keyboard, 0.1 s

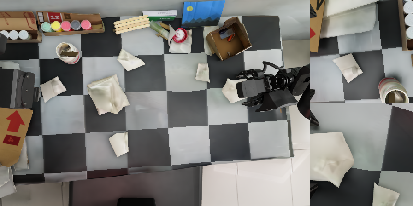R 368 868 62, -28 96 -7, -21 1 98, 87. L -336 737 41, 0 100 0, 100 0 -9, 105. Camera 872, 7 100 2, 100 -7 0

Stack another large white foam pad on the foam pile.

R> d1 x15
